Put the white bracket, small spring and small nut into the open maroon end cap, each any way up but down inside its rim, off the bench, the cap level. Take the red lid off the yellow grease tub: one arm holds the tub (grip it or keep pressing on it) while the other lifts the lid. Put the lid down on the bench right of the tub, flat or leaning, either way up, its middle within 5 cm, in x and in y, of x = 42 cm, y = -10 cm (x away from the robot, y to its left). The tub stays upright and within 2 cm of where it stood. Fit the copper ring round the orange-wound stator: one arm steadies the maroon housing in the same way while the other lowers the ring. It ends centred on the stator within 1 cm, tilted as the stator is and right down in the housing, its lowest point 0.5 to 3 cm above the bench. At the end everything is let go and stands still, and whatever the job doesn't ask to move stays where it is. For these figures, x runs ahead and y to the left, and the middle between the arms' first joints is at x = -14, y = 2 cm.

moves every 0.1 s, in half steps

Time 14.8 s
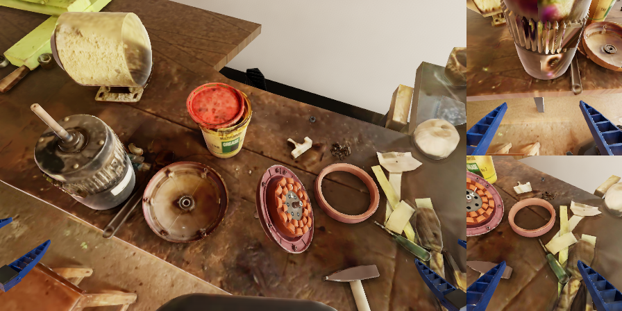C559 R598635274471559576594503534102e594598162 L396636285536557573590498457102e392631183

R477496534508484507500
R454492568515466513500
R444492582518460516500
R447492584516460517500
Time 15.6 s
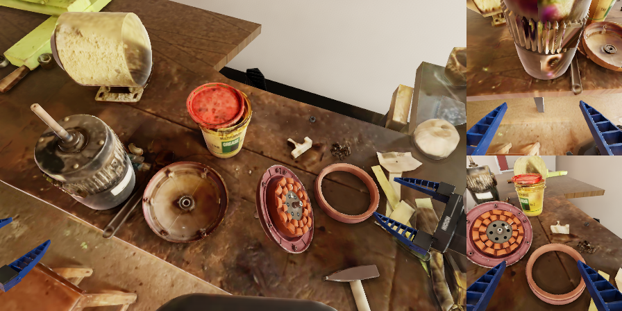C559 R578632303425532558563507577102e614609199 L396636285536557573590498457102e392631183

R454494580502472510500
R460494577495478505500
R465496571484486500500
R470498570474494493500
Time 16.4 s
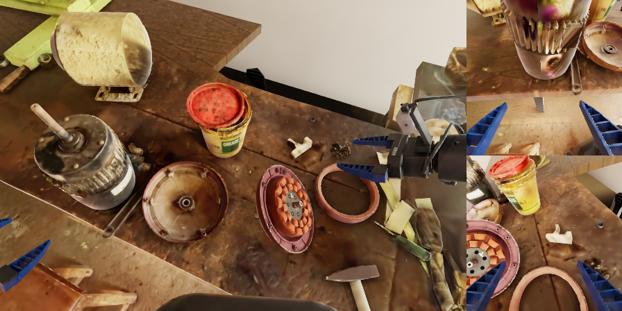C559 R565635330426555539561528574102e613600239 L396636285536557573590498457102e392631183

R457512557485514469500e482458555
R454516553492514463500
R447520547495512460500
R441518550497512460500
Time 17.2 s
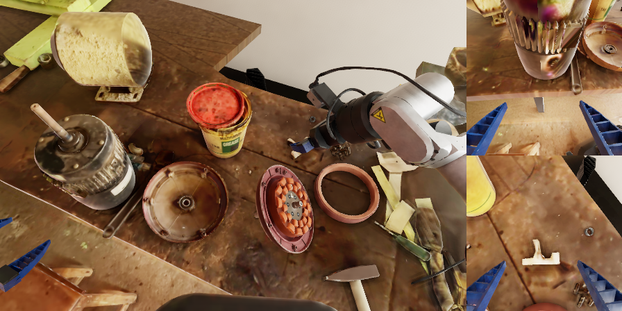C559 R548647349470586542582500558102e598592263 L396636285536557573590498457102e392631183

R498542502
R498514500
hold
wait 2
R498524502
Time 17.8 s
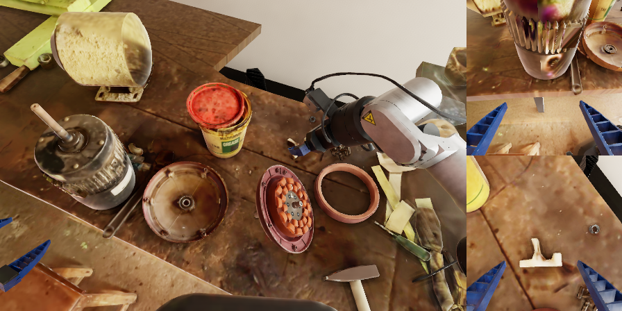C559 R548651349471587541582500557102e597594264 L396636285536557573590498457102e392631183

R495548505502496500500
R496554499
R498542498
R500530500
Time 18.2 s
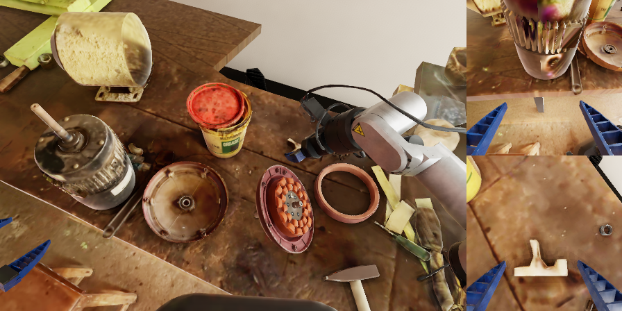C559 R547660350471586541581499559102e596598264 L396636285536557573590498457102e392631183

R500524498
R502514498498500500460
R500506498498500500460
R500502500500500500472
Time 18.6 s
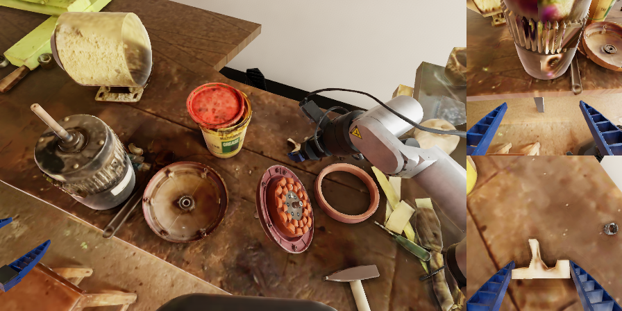C559 R547662350471586541581500559077e596599264 L396636285536557573590498457102e392631183

R500502498500500500483
R500502498500500500483
R502502498500500500483
R502484498
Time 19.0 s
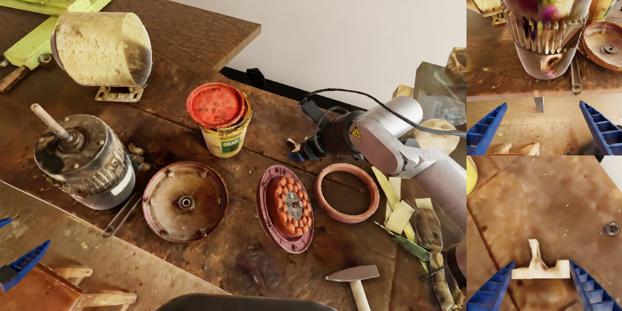C559 R547662350471586541581500559077e596599264 L396636285536557573590498457102e392631183

R502466498
R498452502
R498452502
R500470502
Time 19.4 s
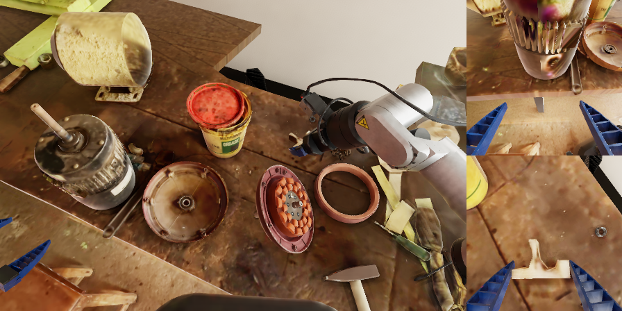C559 R547654350471586541581500559077e596596264 L396636285536557573590498457102e392631183

R502488502
hold
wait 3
R471466488496496509490
R439432477491490516490
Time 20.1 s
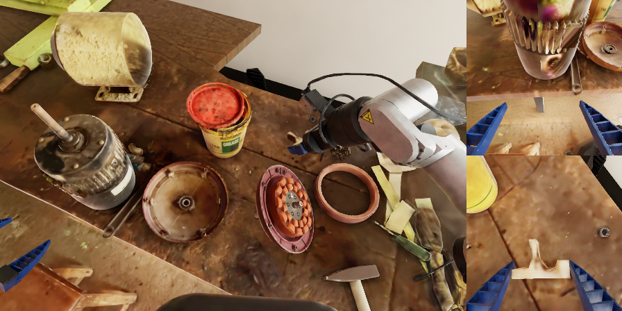C559 R543649348466586537580505560077e596594265 L396636285536557573590498457102e392631183

R423430468494492511490
R421448456497496503490
R415466439499494496490
R412476434500496492490
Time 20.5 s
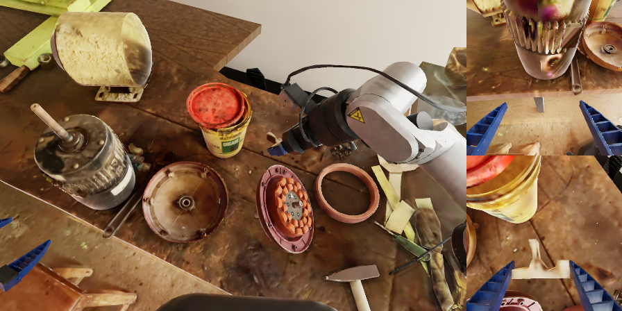C559 R529639340463586535579509561077e594590267 L396636285536557573590498457102e392631183

R413484429500496490490e477460515
R411482430500494490490e469454519
R412488438502490491490
R409496442505486493490
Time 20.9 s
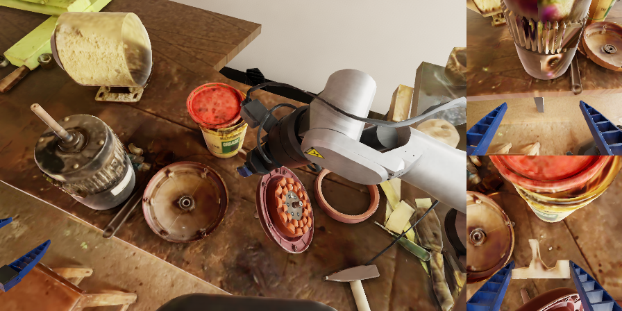C559 R509636324468589533577504563077e587583271 L396636285536557573590498457102e392631183

R408508447503482495490
R407514449503476497490e450482525
R407526457506470499490e454490523
R406532464506464501490
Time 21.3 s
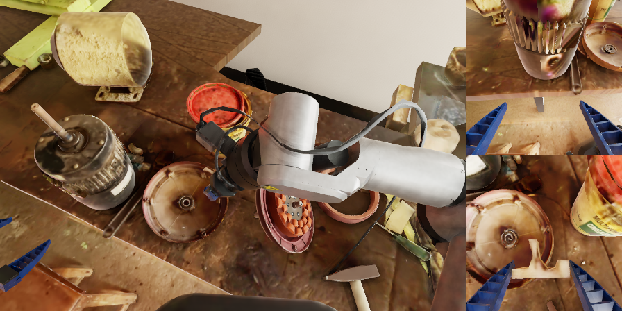C559 R490639315463588530564501577077e577582276 L396636285536557573590498457102e392631183

R407540467505466503490
R410542473505470505490
R423548484505482505490
R432550499503494505490
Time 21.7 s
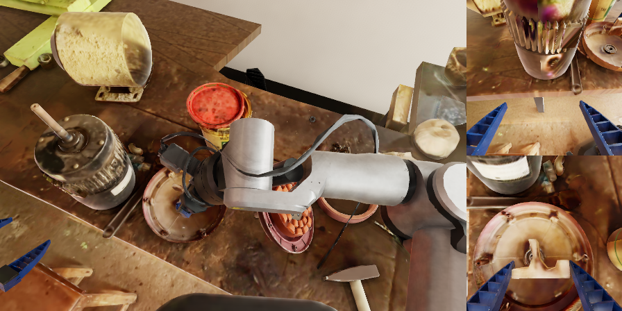C559 R472647312455585527551499586077e568588281 L396636285536557573590498457102e392631183

R446554508503502505490
R456554516501510506490
R475548510499506504490
R490538502
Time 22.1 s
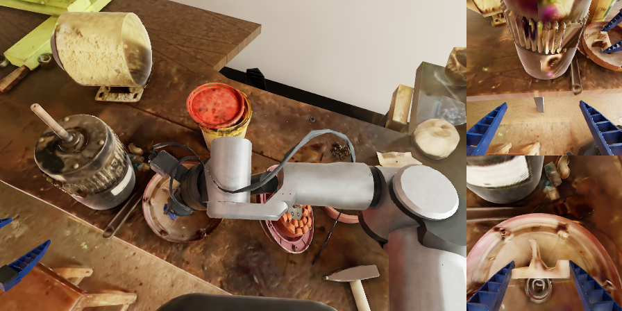C559 R465657314453583530554500584077e562594282 L396636285536557573590498457102e392631183

R498522500
R498508498
hold
hold
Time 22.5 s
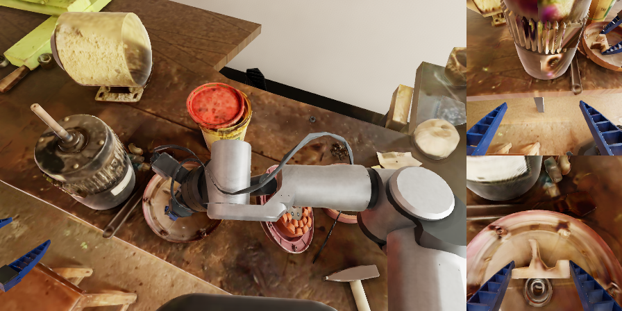C559 R465658314453583530554501584077e562595282 L396636285536557573590498457102e392631183

R498502498502500500514
R500502500502502500514
R499502496500500500511
hold
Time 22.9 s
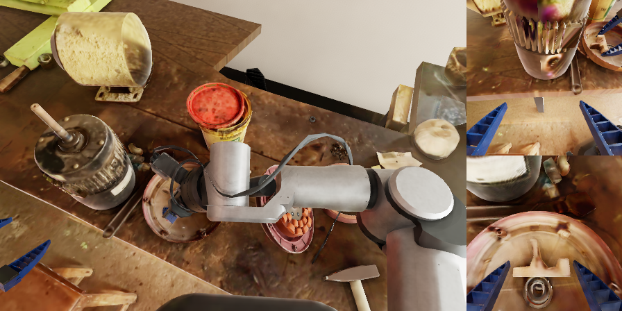C559 R464658314453583531555500584090e561595282 L396636285536557573590498457102e392631183

hold
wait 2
R502468498
R502434500
R520420518502506500492
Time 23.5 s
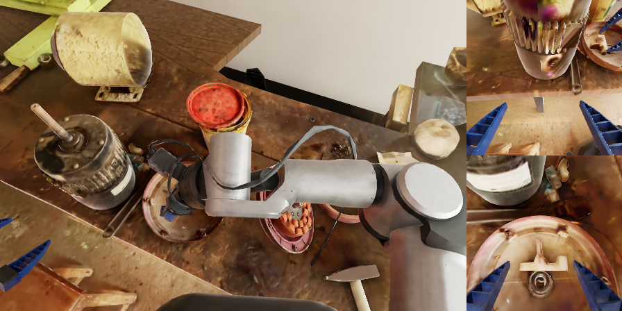C559 R465651314453583530555501584089e562591282 L396636285536557573590498457102e392631183

R541432526500512498492
R568448538497516497481
R587458548497520497485
R596464554497524495477
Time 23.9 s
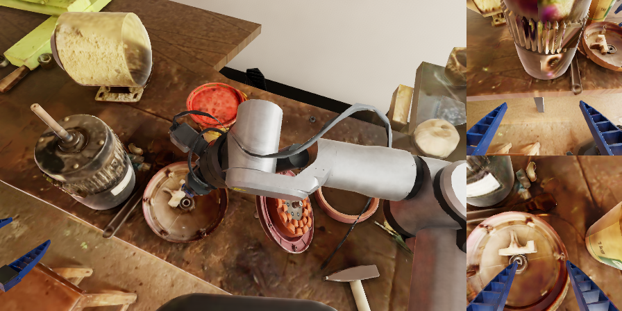C559 R480642321460586533564501576066e570585280 L396636285536557573590498457102e392631183

R595464551497524495484
R594466553499524496477
R592472555500524498484
R591480560502522500488
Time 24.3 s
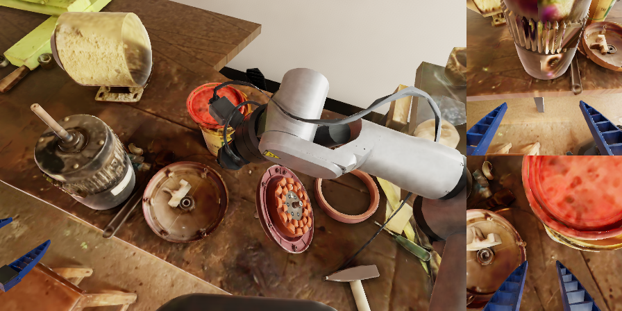C559 R499636332468587538576500565039e578581276 L396636285536557573590498457102e392631183

R592486562504522501495
R590492566505522503500
R587496569507520505500
R587502571510520506500
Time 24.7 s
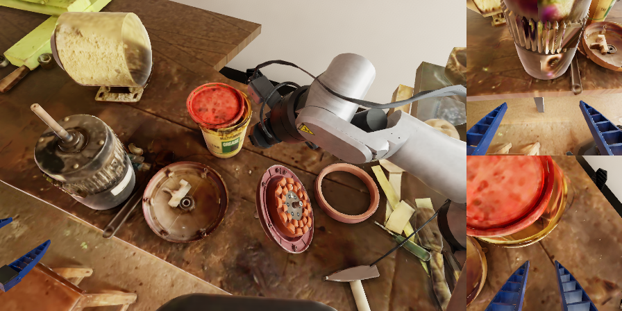C559 R517635345472584546584499554036e585582272 L396636285536557573590498457102e392631183

R589506570510520506500
R591510568510518506500
R591512568510518506500
R594516565509518504500
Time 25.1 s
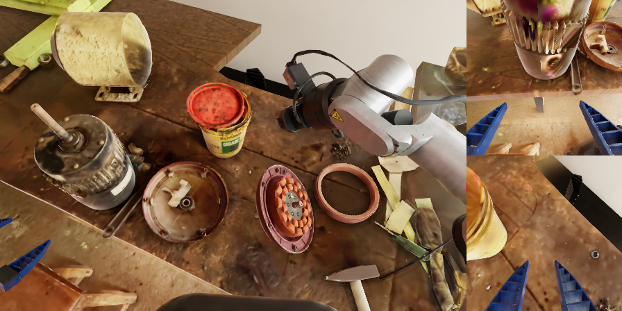C559 R535637359475580555590499543036e591585269 L396636285536557573590498457102e392631183

R594516563507516505500
R593518561507516505500
R595520561507518505500
R587526552505514505500
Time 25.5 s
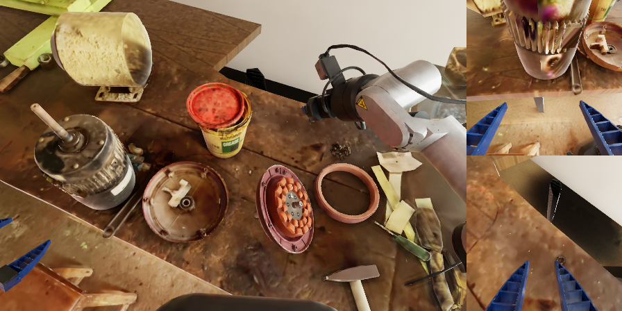C559 R554641372479576562594499534036e592589268 L396636285536557573590498457102e392631183

R576532547505512505500
R545550529503510503500
R519564510
R504544501e498532500
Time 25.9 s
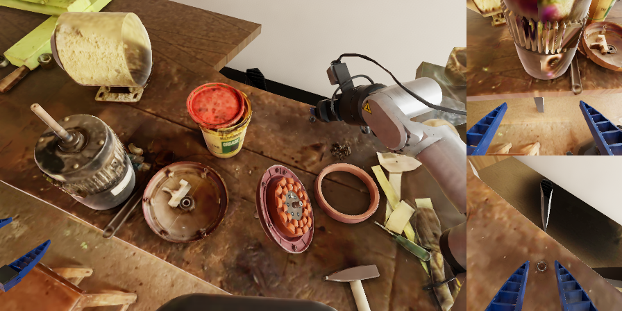C559 R562651377480574564596500529036e591594269 L396636285536557573590498457102e392631183

R504516499e500518498
R498496502
hold
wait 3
R498522502
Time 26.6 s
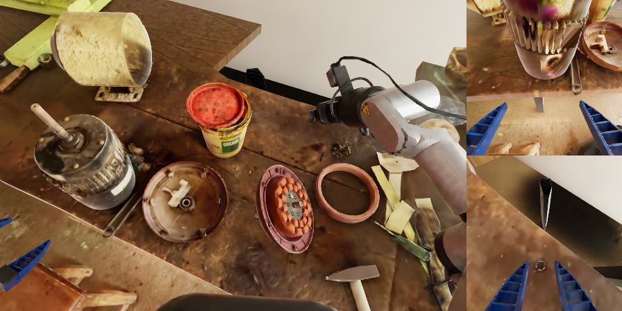C559 R562652377480574564596500529036e591597269 L396636285536557573590498457102e392631183

R495546503
R496552501
R500544500
R502530500
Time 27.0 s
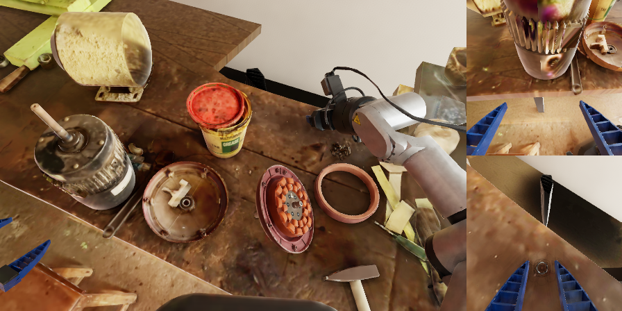C559 R561660378480574564596501529036e590600269 L396636285536557573590498457102e392631183

R502526498
R502514500500500500471
R502506500500500498470
R502502500500500500484
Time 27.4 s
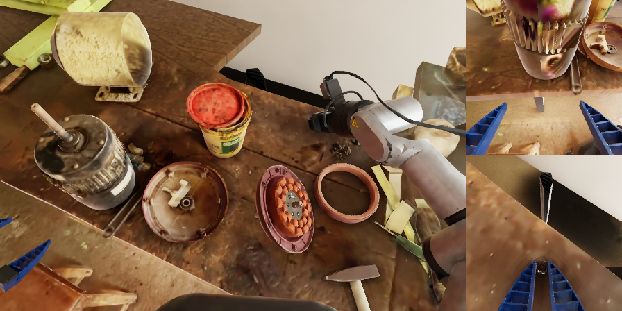C559 R561663378480574564596500529016e590601269 L396636285536557573590498457102e392631183

R500502500500500500491
R500502500500500500491
R502500500500500500491
R502482500
R502464500
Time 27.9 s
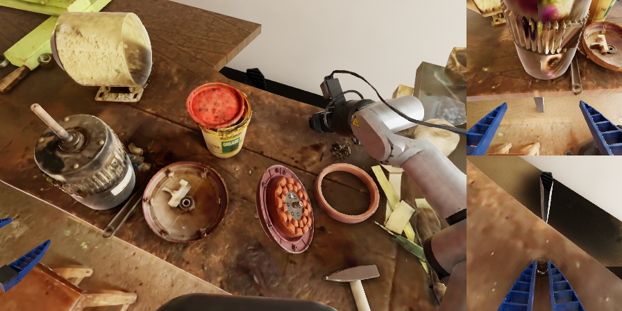C559 R561661377480575563596500529016e590601269 L396636285536557573590498457102e392631183

R498452502
R498454502
R498472502
R500488502
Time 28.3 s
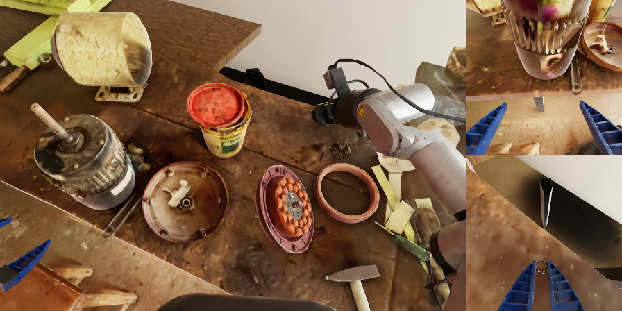C559 R561654378480574564596500529016e590597269 L396636285536557573590498457102e392631183

hold
hold
R466476477492492500490
R432452454482482502490
R415438449484478502490
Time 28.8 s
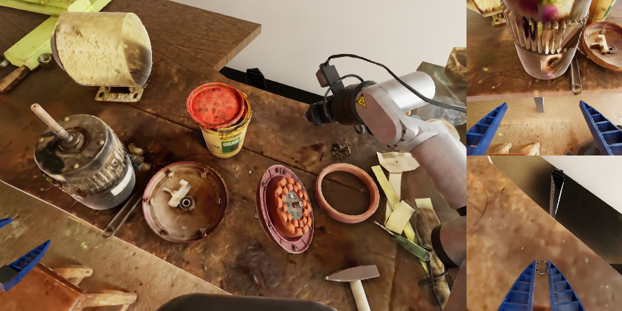C559 R554650372476579556594503535016e589594270 L396636285536557573590498457102e392631183

R417444449486480501490
R413458441487480499490
R413468439491482496490
R409482432494482493490
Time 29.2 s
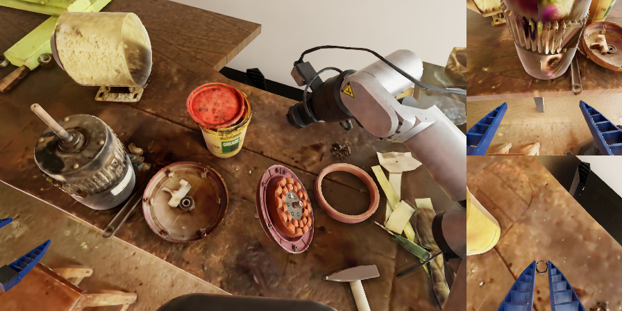C559 R535641358470584544588506548016e587588272 L396636285536557573590498457102e392631183

R409492430496482493490
R411496430498482490490
R413496429498482490490
R412498427496478493490
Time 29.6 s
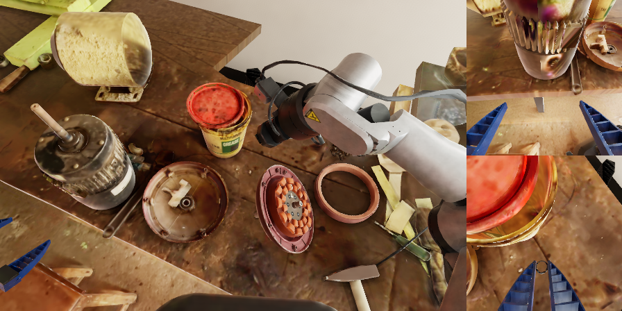C559 R516639344470587538581503558016e584586274 L396636285536557573590498457102e392631183

R415500429498478492490
R418506426498476492490
R421510423498472490490
R426518424498468490490e468482513
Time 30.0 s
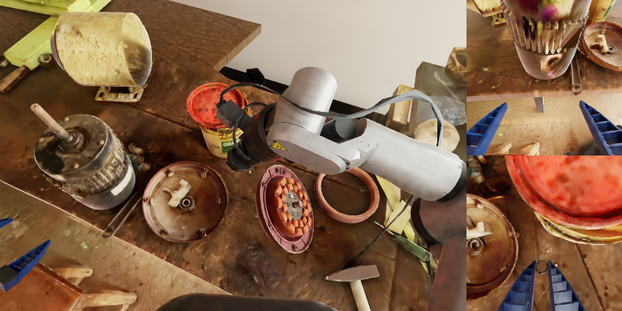C559 R500641328468590531569500572016e577585277 L396636285536557573590498457102e392631183

R425520422498464492490e466480512
R432524425498464492490
R432526423498464492490
R440536431496470493490
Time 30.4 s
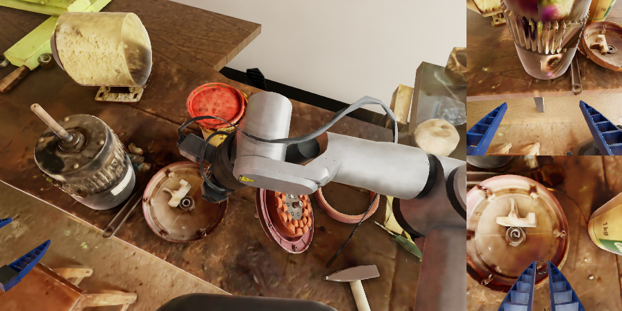C559 R485646313467592521549498587016e570583279 L396636285536557573590498457102e392631183

R450542441494474491490
R466554458492484490490e456498512
R477560470492492490490e459498509
R491550486496498493490
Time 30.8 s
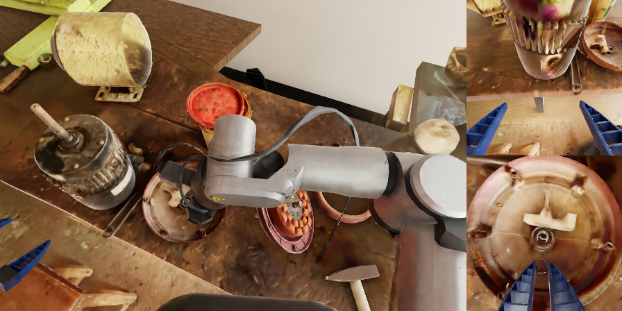C559 R479656305471595513539499592016e562584282 L396636285536557573590498457102e392631183

R494538493
R500522498
R500510498
hold
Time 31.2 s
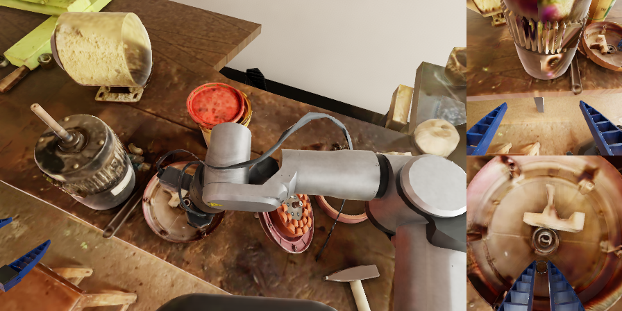C559 R478659304471595513539499592016e561586282 L396636285536557573590498457102e392631184

hold
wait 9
R502502498498500498514 L549504510510516508468
R502502498498500498511 L599508521522532516468
R502466502500500500507 L621510526524536515460e516514497
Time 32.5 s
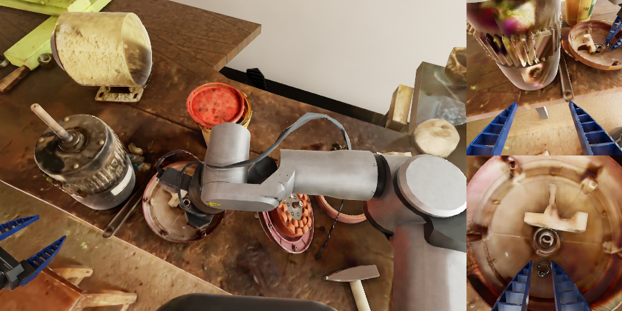C559 R478659304472595511539501592026e561585282 L409637288543553573583510444066e394635185

R503428503 L619508527521534514466e503500497
R514416528503508505505e520446487 L610508525509530502462
R528428545504516509505e535452484 L605498532504524491477
R550442569505526513510 L597488542493516479491
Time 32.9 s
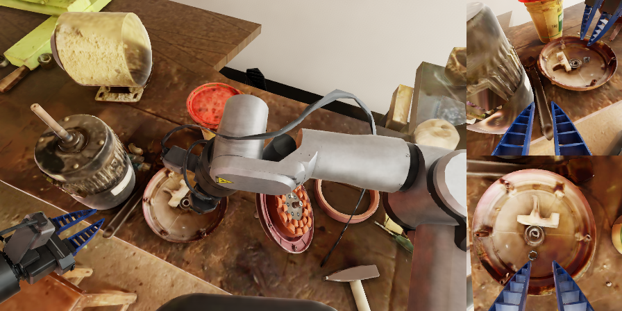C559 R482647308470594514544501590030e564578280 L428638293555548569572515432023e392636189

R559450579503532516507 L594482547482510467500e452490578
R568454583506534517511 L593494541479508472500
R569456581506532519508 L597510530477508480500
R580458576510524518509 L607526519480506492500
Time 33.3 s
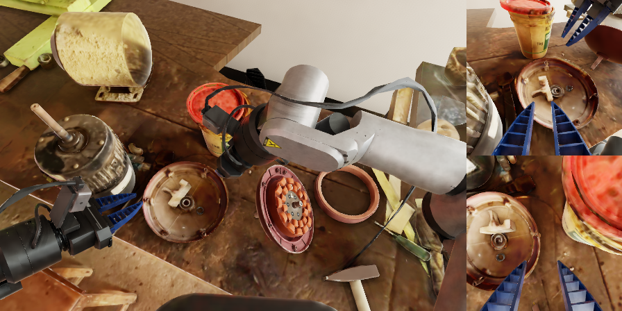C559 R497637326462589526564505576045e578577275 L450638303568546558569487429023e383634208

R586458573512518518505 L616538513482506502500
R595460569516514519500 L616524532490500502500
R603460565518510518500 L609504558500494500500
R611464557520504518500 L606488571507492496500
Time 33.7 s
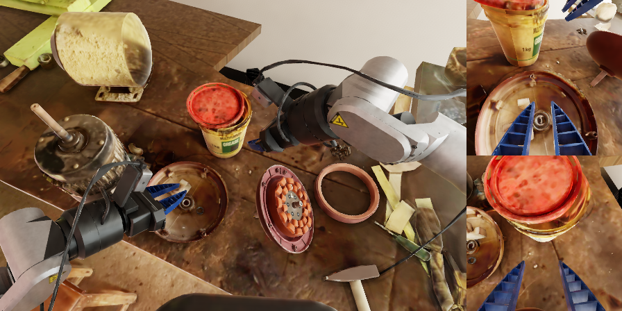C559 R516630340453579539568505573048e593579266 L472642312565549558573483433023e385635231

R615464558525502519500 L600484582509488496500
R622466559524502517500e558536446 L594490571504494501500
R621466557524502517500e543540456 L587496559501500506500
R571480533513504513500 L574508545495506513500
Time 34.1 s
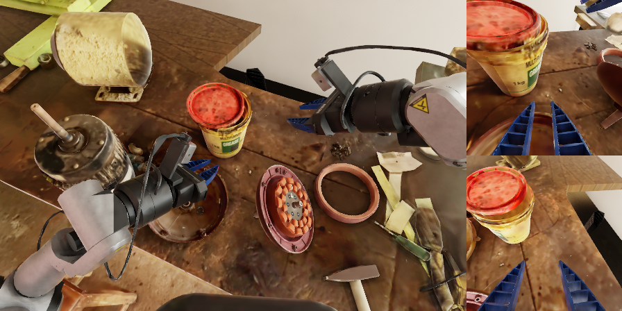C559 R538624351444565551567500574048e603585256 L490642327561550562576486436023e400640254

R527492512503506503500 L566518530490512519500
R498492500 L555526516488518527500
R498492500 L548534504483524533500e531426583
R498494498 L543534501481526533500e532414581
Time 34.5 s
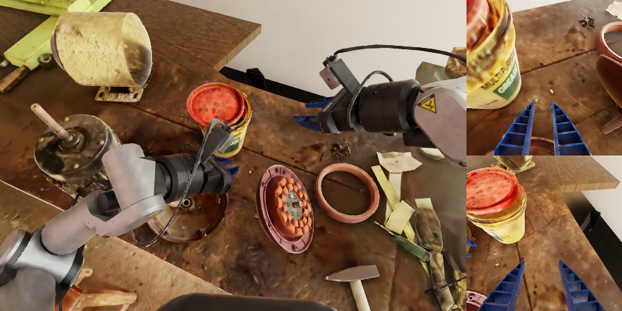C559 R540624352444565552569500573048e604585255 L501649329557569546568492427023e410630271

R498492500 L536534504482524537500
R500492500 L536528498484518536500
R500494500 L541520489487512534500
R500494500 L525508492494506520500e539450530
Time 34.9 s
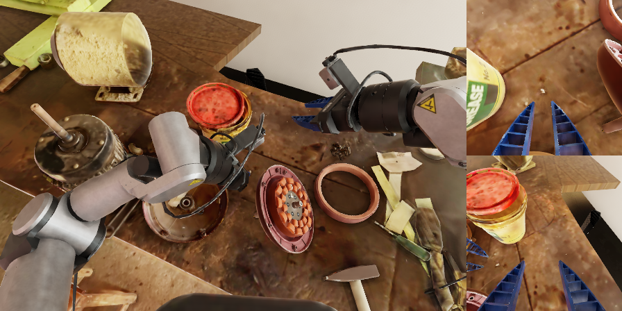C559 R540624352444565552568500573048e604585255 L507654328543585532561499421023e422620282

R500494500 L510500498499502506500e505468513
R500494500 L495500505
R500494500
R500494500
R500494502
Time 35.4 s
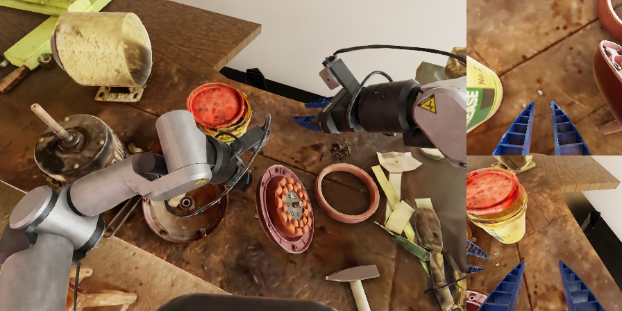C559 R540623351444565552568500573048e604585255 L508654328541586531560500420023e423616284

R500494502
hold
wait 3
L504520509
L510538518
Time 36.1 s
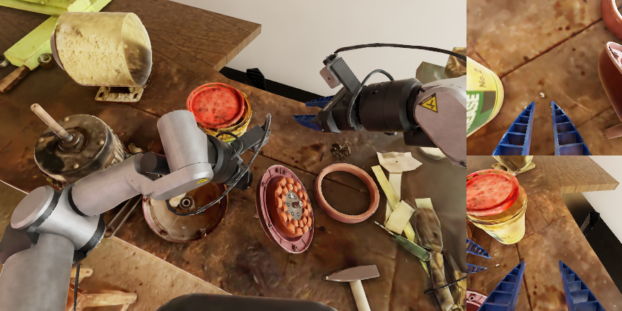C559 R540623352444564552569500573048e604585255 L509657330541586532561501420023e424616284

L513540513
L510532510e497484505
L510524506e492474508
L502516508
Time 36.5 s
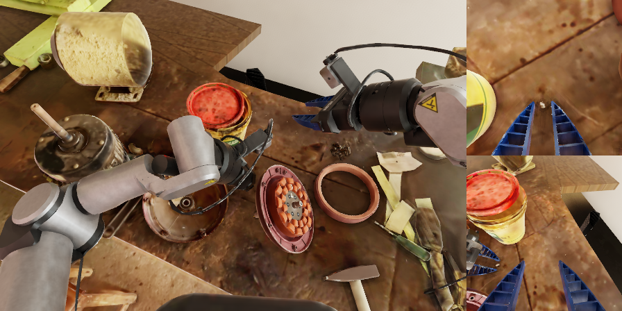C559 R540623352444564552569500573048e604585255 L511663332541586531561500420023e424615284

L503508503500500500478
L502502502500502498478
L504500499500502498492
L502500498500500500493
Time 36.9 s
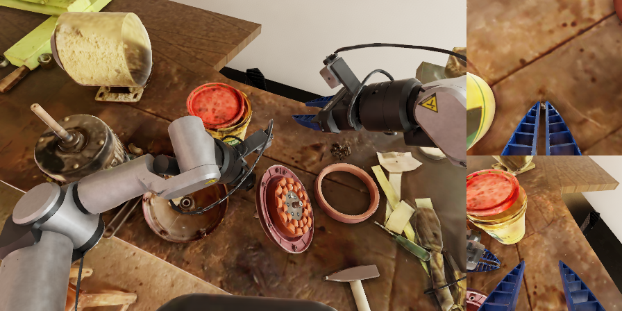C559 R540623352444564552568500573048e604585255 L511663332541586531560500420008e424615284

L500500498500500500493
L502500498500500500493
L494484493
L485468487
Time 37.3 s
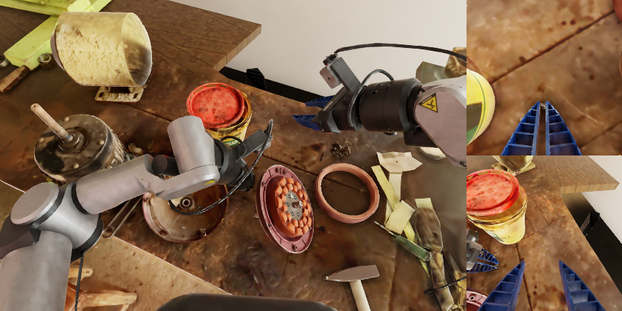C559 R540623352444564552568500573048e604585255 L510662331540586531560500420008e423613285

L483456487e470456505
L483456487e470448505
L489474494
L498492498
